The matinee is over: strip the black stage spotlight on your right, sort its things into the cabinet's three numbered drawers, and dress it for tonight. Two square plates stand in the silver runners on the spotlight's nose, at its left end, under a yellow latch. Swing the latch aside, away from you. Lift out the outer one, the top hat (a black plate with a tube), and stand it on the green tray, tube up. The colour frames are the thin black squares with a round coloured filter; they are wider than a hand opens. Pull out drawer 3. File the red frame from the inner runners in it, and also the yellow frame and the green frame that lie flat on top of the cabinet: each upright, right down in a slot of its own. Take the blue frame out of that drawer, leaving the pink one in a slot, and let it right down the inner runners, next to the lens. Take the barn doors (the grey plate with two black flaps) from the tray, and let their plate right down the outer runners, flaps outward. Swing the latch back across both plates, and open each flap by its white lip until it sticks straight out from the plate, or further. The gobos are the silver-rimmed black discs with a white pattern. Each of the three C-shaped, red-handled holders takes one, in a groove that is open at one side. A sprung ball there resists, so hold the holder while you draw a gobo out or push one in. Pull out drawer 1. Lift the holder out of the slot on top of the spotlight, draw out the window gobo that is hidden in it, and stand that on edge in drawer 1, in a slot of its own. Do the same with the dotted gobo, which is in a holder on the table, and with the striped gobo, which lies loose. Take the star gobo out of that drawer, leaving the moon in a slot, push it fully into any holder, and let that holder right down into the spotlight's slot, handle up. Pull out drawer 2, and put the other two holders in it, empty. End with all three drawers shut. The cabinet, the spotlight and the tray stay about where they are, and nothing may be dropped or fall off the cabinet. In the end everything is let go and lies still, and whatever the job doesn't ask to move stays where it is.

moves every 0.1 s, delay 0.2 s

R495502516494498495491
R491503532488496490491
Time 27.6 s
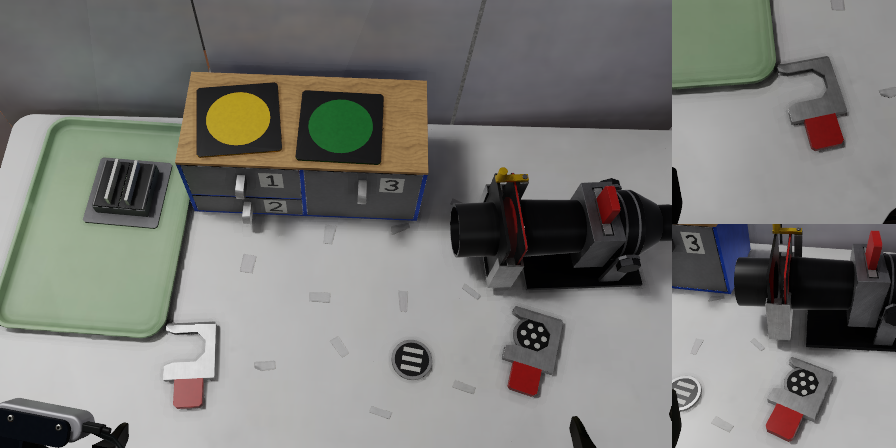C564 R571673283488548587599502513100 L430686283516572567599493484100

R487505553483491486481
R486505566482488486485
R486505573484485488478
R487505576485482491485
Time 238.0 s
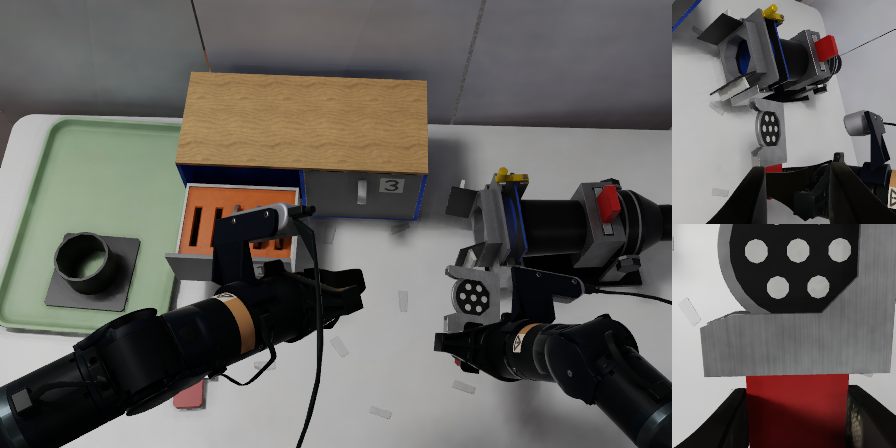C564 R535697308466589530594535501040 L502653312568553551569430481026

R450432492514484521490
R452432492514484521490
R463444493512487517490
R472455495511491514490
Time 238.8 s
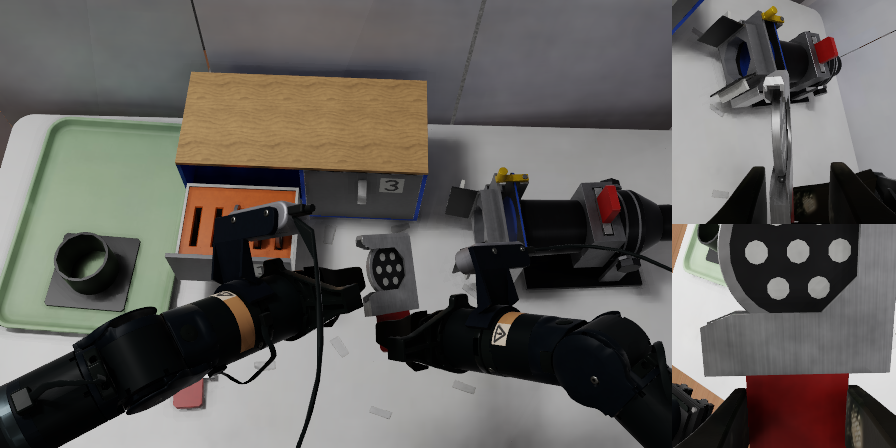C564 R513670304434569531575558531040 L502653312568553551569430481026

R498486502504499504490
R498486502504499504490
R498488501504500503490
R500493501503501502490
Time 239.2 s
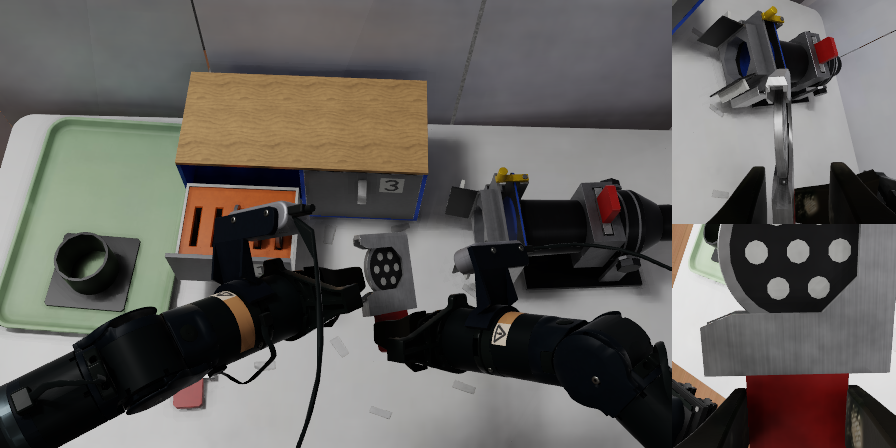C564 R512669304433567531574559533040 L502653312568553551569430481026

R500497501
hold
R501502500
R501502500
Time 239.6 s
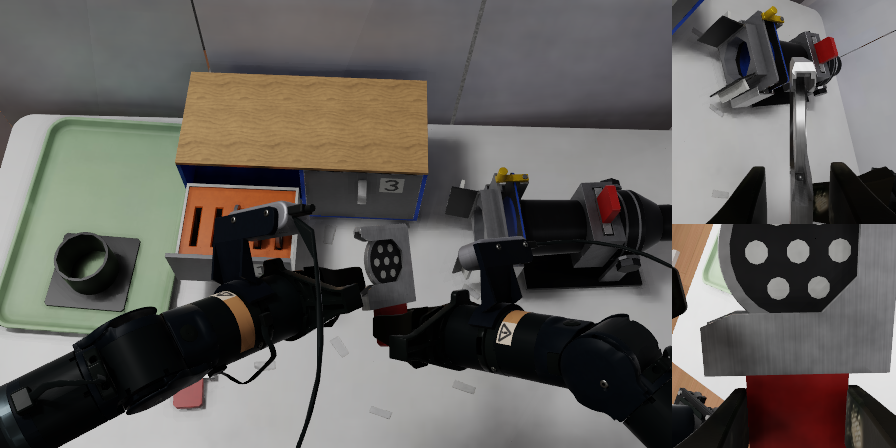C564 R512666305431564534573560534040 L502653312568553551569430481026

R500502500
hold
hold
L506504504
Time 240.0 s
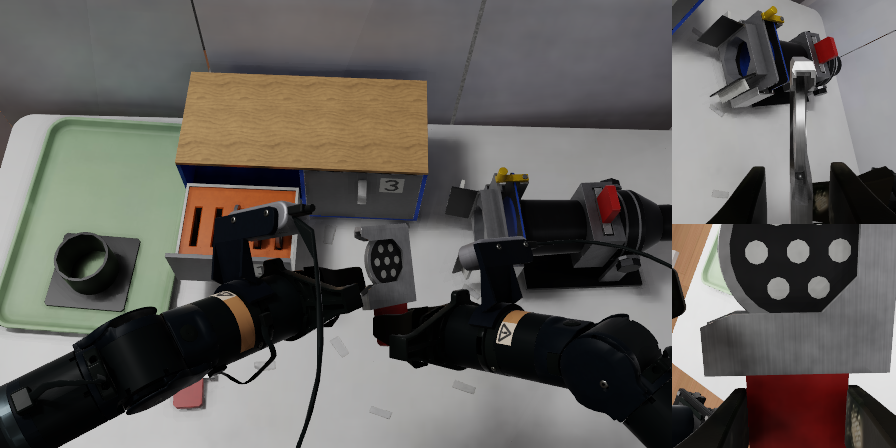C564 R512666305432565534573559534040 L502653312568553551569430481026

L512506509501500500500
L518510514
L521510517
L517508516
